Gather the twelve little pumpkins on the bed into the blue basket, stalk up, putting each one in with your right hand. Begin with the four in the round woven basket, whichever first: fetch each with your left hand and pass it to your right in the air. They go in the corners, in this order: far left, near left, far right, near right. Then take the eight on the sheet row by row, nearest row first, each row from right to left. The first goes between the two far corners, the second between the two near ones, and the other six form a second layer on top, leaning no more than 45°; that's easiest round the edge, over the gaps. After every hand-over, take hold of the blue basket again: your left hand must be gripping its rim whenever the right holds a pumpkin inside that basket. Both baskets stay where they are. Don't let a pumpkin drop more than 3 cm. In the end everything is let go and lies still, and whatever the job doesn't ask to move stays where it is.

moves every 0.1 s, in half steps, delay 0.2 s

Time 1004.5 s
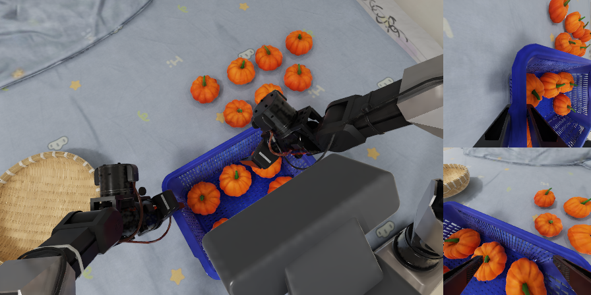C568 R520656319460588526557502582091 L477665283547584527573446542017

R537500565497524498500
R537504565497526498500
R538506564496526495500
R537508562496524495500
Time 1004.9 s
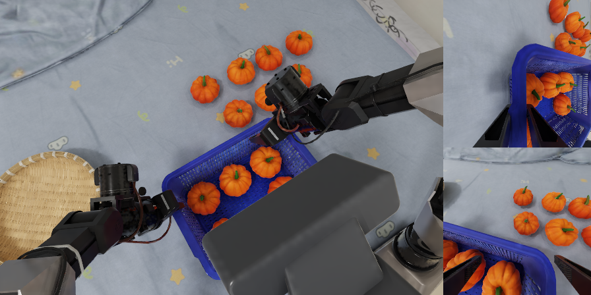C568 R528656332465589529569503572093 L477665283547584527573446542017

R537508562495524497500
R538510564495524497500
R538510564496524495500
R538510564496524495500
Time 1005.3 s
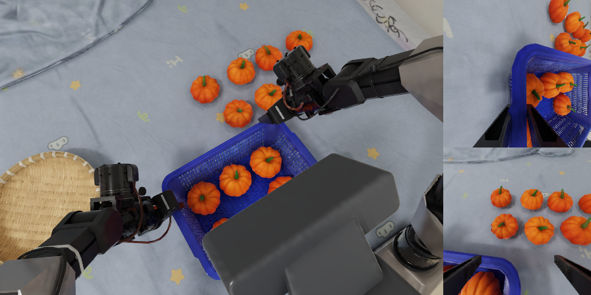C568 R535657344472591531580504560093 L477665283547584527573446542017

R537510562496524495500
R538510564496524495500
R537510562495524497500
R538512564495524497500
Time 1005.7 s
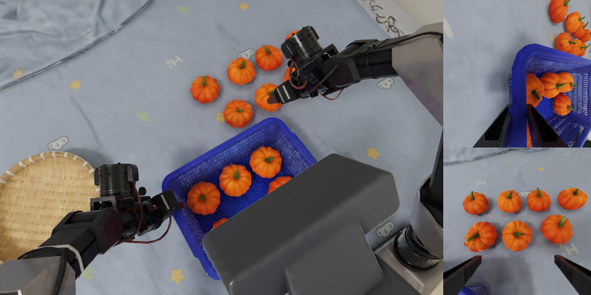C568 R543659356480592533589503546093 L477665283547584527573446542017

R538512564497522498500
R538512564496520495500
R523508540498512496500
R518508535498512499500
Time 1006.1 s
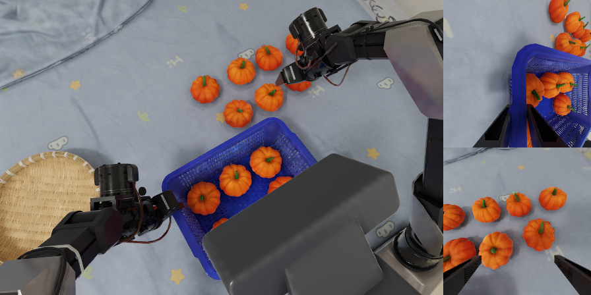C568 R551660367487594533595502532093 L477665283547584527573446542017

R521508534497512498500
R523506540498512499500
R515508526498508499500
R512506519498506499500
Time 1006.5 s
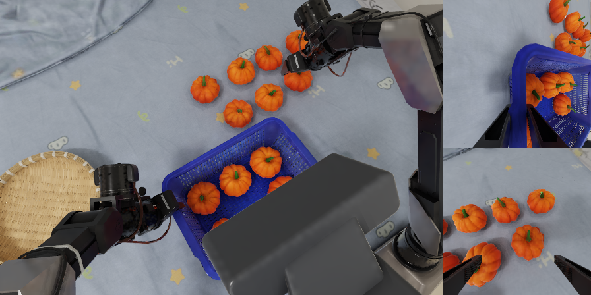C568 R555661375491594532597501524093 L477665283547584527573446542017

R510504518498506499500
R511504521498506499500
R508504517498506499500
R508504514
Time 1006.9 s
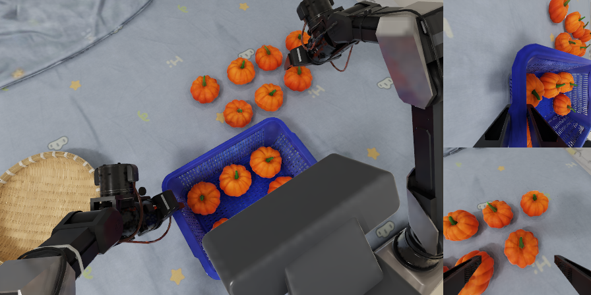C568 R557662379493595531598500520093 L477665283547584527573446542017

R508504514500504500500
R509502515
R508502514498504499500
R505502508
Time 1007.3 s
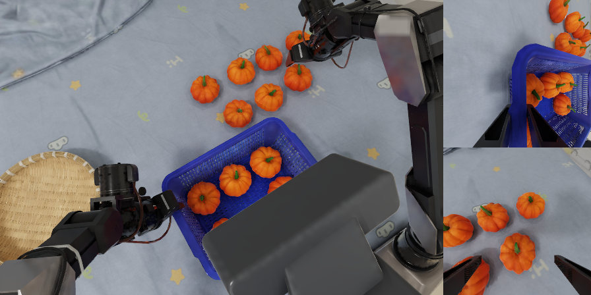C568 R559662382494595531598500517093 L477665283547584527573446542017

R500502504
hold
hold
hold
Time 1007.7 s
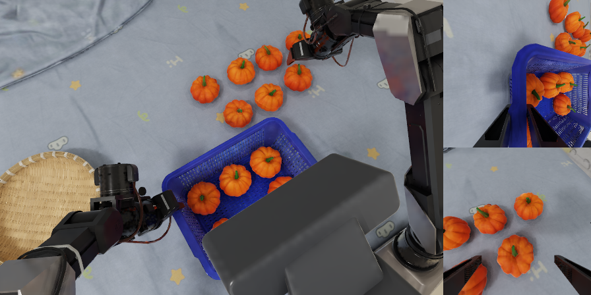C568 R560663383495595531599500516093 L477665283547584527573446542017

hold
R497526498
R495552497
R495574492
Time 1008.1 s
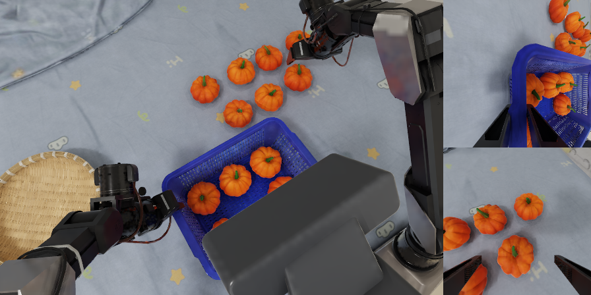C568 R560663383495595531599500516093 L477665283547584527573446542017

R498582492
R496570491
R498558492
R499540494
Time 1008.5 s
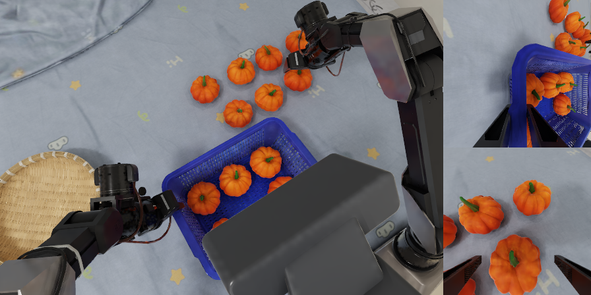C568 R559676383495595531599500515093 L477665283547584527573446542017

R499528497
R498514496
R498506496
R498502496500500500460
